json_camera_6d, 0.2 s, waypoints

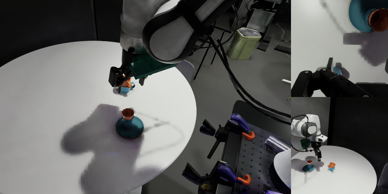R -53 -31 612, -17 65 74, -83 31 -47, 88. Camera 519, 10 -73 -68
{"arm": {"position": [-0.053, -0.031, 0.612], "rotation": [0.538, 0.688, -0.488, -0.826, 0.314, -0.468], "gripper": 0.088}}

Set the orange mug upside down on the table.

{"arm": {"position": [-0.067, -0.063, 0.653], "rotation": [0.561, 0.711, -0.424, -0.803, 0.342, -0.489], "gripper": 0.088}}
